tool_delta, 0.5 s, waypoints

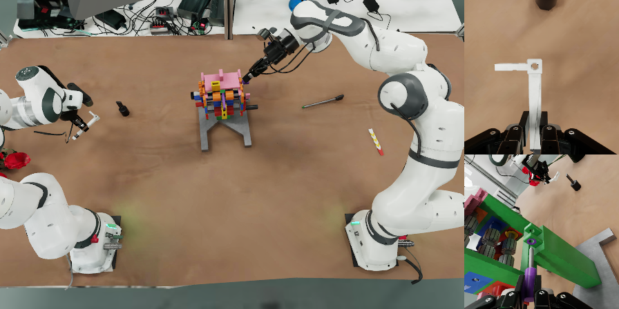R 52 926 710, -75 42 -51, -8 71 70, 15. L -619 1079 584, 6 100 0, 77 -5 -64, 14. Camera 1172, 0 92 39, 100 0 0

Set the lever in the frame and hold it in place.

R500500500500500500485 L641504420493506431487
